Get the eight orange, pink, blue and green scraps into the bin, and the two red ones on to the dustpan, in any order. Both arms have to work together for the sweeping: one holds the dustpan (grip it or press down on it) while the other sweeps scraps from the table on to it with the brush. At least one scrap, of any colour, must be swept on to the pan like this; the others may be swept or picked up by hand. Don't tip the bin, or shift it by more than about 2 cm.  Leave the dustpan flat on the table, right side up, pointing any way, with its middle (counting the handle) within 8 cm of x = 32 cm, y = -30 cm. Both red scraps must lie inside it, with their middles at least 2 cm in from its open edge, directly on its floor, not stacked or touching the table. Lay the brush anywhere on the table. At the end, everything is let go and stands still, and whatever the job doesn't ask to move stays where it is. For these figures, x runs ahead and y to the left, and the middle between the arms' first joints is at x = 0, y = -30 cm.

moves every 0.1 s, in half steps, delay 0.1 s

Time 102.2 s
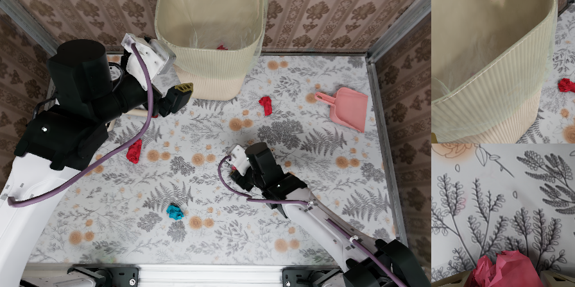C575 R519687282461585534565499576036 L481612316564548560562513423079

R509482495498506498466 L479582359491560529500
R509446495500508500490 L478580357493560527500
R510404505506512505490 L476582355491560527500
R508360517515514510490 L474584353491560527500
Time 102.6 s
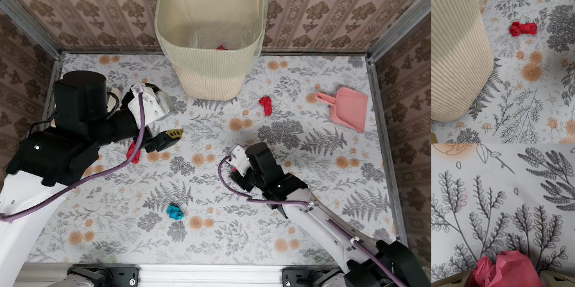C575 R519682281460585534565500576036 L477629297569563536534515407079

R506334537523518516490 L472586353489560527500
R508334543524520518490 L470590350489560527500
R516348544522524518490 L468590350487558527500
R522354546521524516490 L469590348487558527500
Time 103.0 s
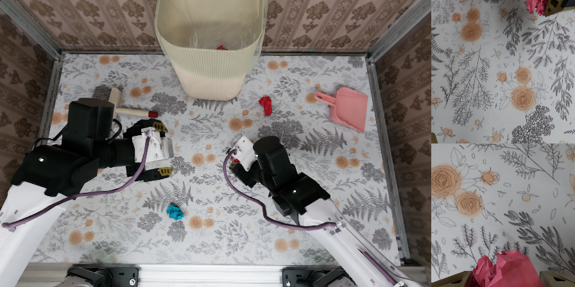C575 R518661287455576547569497572036 L473642281565574516509513401079

R523352548520526518490 L470590348485558527500
R521344552524524518490 L468590350487558529500
R523340550526526521490 L469592360487556527500
R523338548526526521490 L467594368487550527500
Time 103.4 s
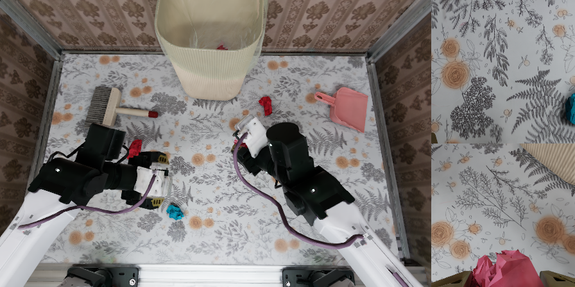C575 R518639296452564559575496566036 L468659262555583493479506402079

R525334549526526521490 L472582399492538521500
R525332549528526523490 L477570425494528516500
R525332549528526523490 L486540454499516508500
R527340549526526523490 L493520471502510504500
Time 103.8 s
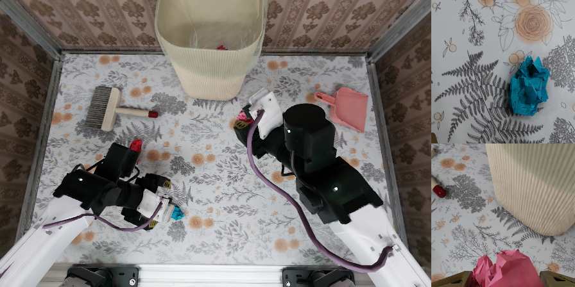C575 R518619303451552570580495560036 L466668253548586484468501405079

R527344551526526523490 L496510478500506502500
R525356557524526520490 L496506476498506504500
R517380574520526520490 L495506471496506504500
R511392590520526520490 L495506471496504504500
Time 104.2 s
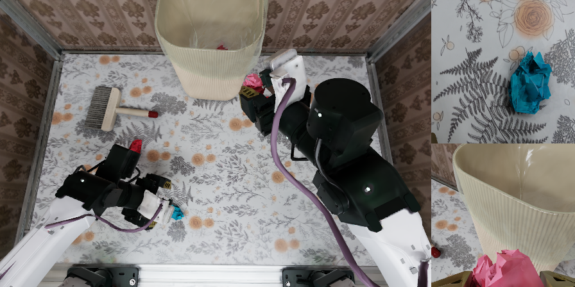C575 R518593313452533582586496552036 L466668254548587485466503406079

R499430610518524520490 L495506471496504504500
R492462624516524518490 L495506471496504504500
R484498627515520515490 L495506471496504504500
R478514626513516513490 L497506472496504504500
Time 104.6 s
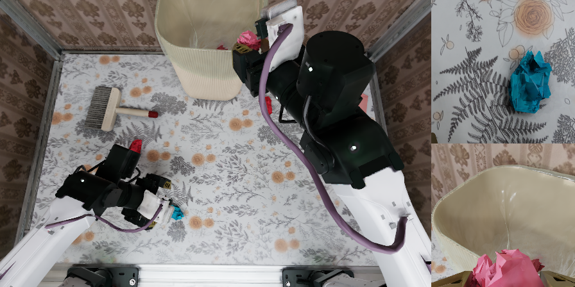C575 R513594331456528585589498546036 L466668254548587485466503406079

R476518618513514511490 L497506472494504501500
R477510614515512511490 L497506472494504501500
R485496593515510511490 L495506471494504501500
R491488573515510510490 L495506471494504501500
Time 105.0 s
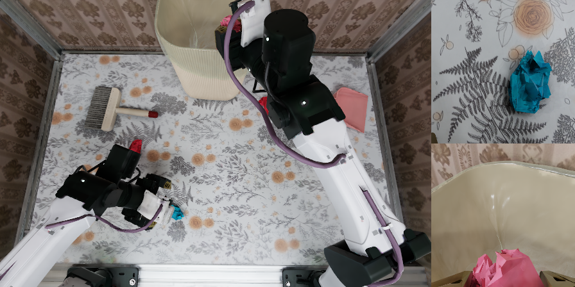C575 R507604348457528586589499545036 L466668254548587485466503406079

R504474545513510509490 L495506471494502501500
R512462525513510509490 L495506471494502501500
R517460514511510509490 L495506471494502503500
R517458514511510509490 L495506471494502503500
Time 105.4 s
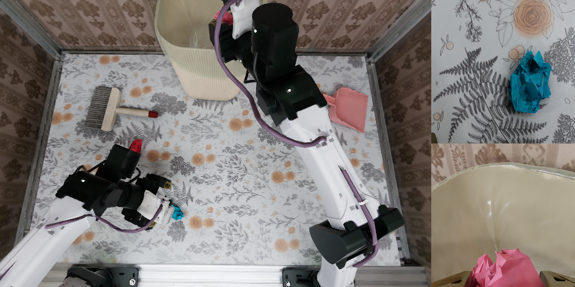C575 R506605350457527586589499545036 L466668254548587485466503406079

R517460514511510507490 L495506471494502501500
R517460514511510507490 L495506471494502501500
R517464514511510507490 L495506471494502503500
R517468514509508507490 L495506471494502503500
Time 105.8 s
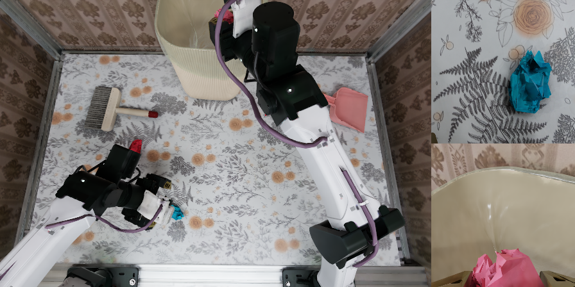C575 R506604350457526586590499545036 L466668254548587485466503406079

R515468511509508507490 L495506471494502503500
R515468511509508507490 L495506471494502503500
R515468511509508507490 L495506471494502501500
R515468511509508507490 L495504473494502501500
R515468511509508507490 L496500480
R515470511509508507490 L497496486
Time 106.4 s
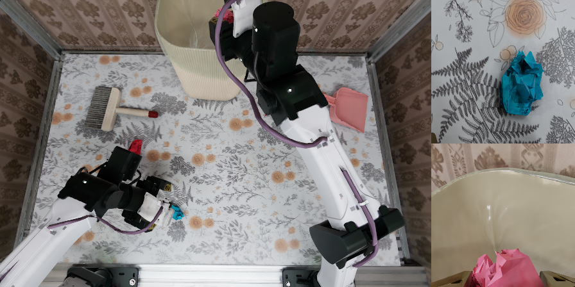C575 R506603351458525587590500544035 L465670252547587483465501406079

R513476511508506505490 L497496486
R509488507504504502490 L497496486
R506496505 L497496486
R504502504 L497496486
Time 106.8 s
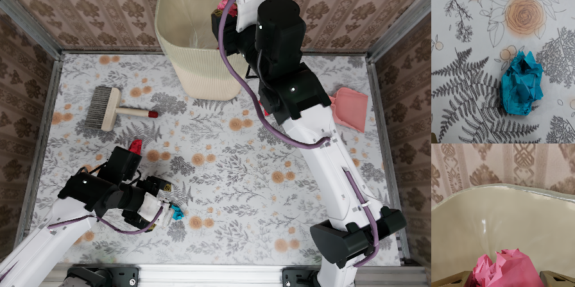C575 R507599352459521589591500542035 L465670252547587484465501406079

R504502504 L497496486
R504502504 L499498486
R502502504 L499500488
R502504504 L499500492
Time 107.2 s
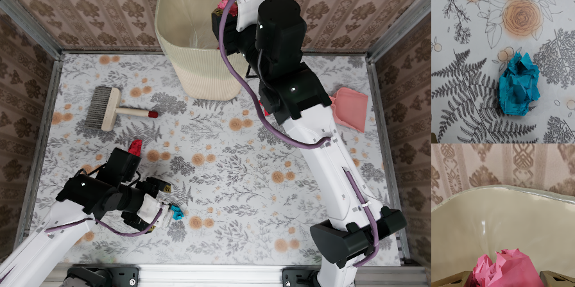C575 R508599352459521589591500542035 L465669251547587483465501406079

R502506504 L499500494
R502506502 L498500496
R502506502 L498500496
R502506502498502500540 L509530487
R502506502498502500540 L520560480
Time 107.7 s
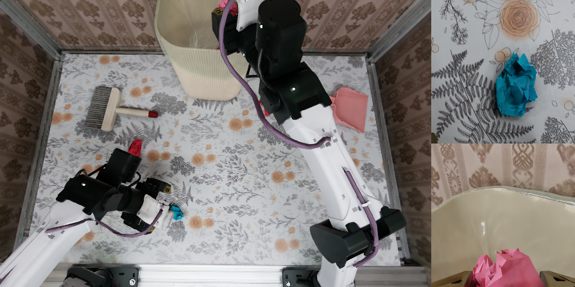C575 R508599352459521589591500542041 L465670250547587482464500407079

R502506502500502500539 L530584479
R500506502500502500508 L538592498504496498500
R530506485492502497500 L537578516506492497500
R560508466484504496500 L532564523506492497500
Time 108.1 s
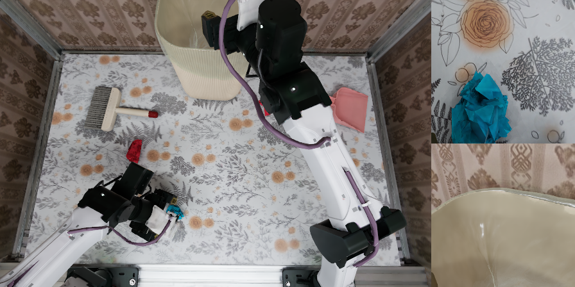C575 R508599352460520589591500541080 L469683243545587478461496408079

R596508441473508493500 L523542530508492497500
R621486417469508491500 L517532528508492497500
R624472400469506493500 L510526521504494498460
R617486389465504493500 L507524515502494500460
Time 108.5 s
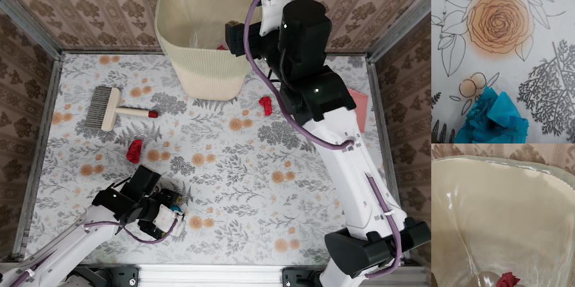C575 R526601347469532589594501533080 L471687245547586481463500407060

R603540393457502490500 L505522513502496502460
R588590402451500487500 L503518510500496502460
R566636418447500487500 L503516510500496502463
R547652428449500487500 L501518510500496502463
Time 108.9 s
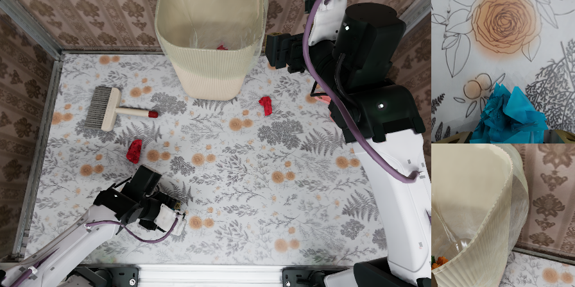C575 R544607337476548584597502526080 L471687245547586482463501407038

R528650438453500489500 L503480512500492500463
R517642445457500490500 L502444516502488498490
R510632457461502488500 L505402535505476490490
R503636466461506488500 L511368557510466481490
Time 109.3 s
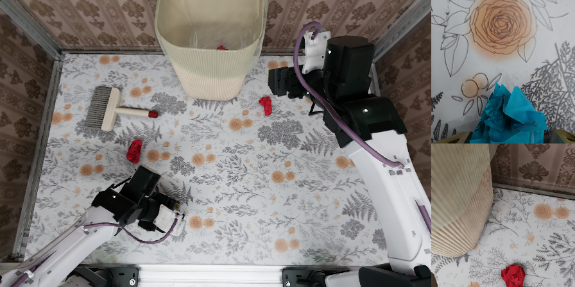C575 R548630332481566572597503523080 L472679247549586486467504406038

R496656478457508488500 L513360578508454475490
R488680483451510485500 L512366586503448470490
R482684480451508487500 L513374592501446468490
R480670474453508487500 L517374598503446464490
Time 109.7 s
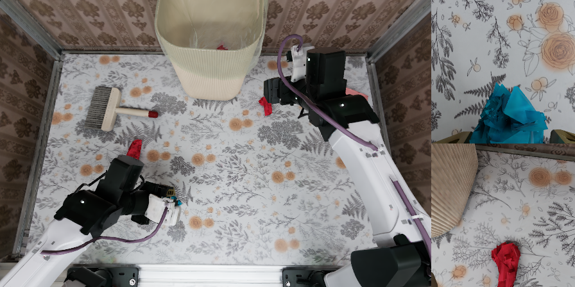C575 R547650334487577562598502518080 L472663257559581502487512402038

R487630471465506491500 L520368604506446462490
R495598471475506492500 L520362608508446459490
R497558472482502494500 L523356619514446457490
R497540472486500495500 L522350625518446456490
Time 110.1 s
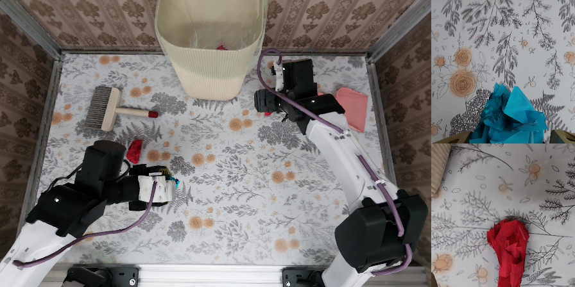C575 R546664333491584554599501515080 L474648269566573518514512402038

R495534471488500497500 L522344629522444456490
R495534471486498497500 L517340634524442456490
R493534471486498497500 L513340638524440458490
R493532471486498497500 L508342643524440460490
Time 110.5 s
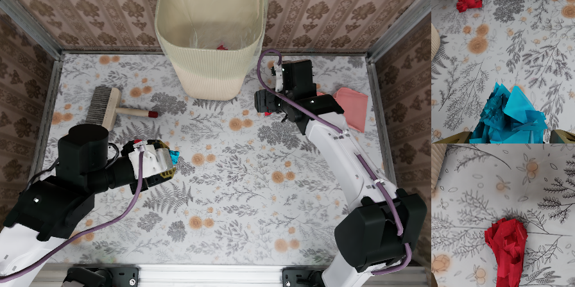C575 R546665333491584554599501515080 L477627285570558542543513411038

R493532471486498497500 L508346645524438460490
R493532471486498497500 L508352643524438460490
R493532471486498497500 L506352641524438460490
R493532471486498497500 L507344639526438458490
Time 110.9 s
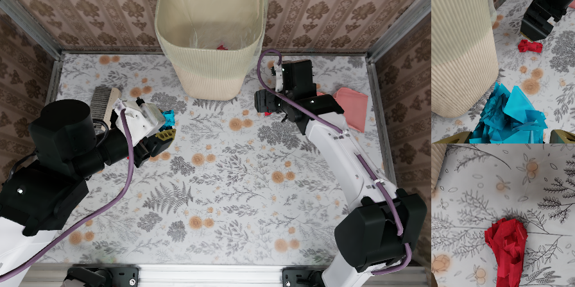C575 R546665333491584554599501515080 L478612300564547560564511424038

R495532471486498497500 L508342641528438459490
R498528476488498497500 L506346641528438459490
R504520482490500497500 L511370652526444462490
R505510488 L515396658523450466490
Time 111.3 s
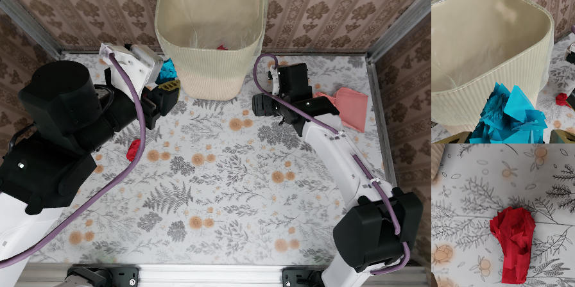C575 R545668331492586550599501516080 L481594317553534578581506442038

R505504492 L521444661521464474490
R503502494 L527486655516474481490
R503502494 L533522640513482485490
R503502494 L534534630515486487490
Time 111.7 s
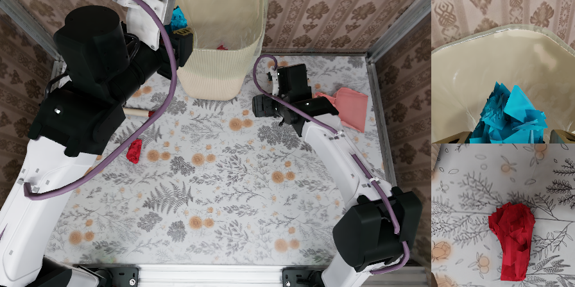C575 R545668331492586550599500515080 L487595339545530584588502452038

R503502494 L526526607515488487490
R503502494 L519504590519490486490
R503502494 L508472563523490486490
R502502496 L500452544523490486490
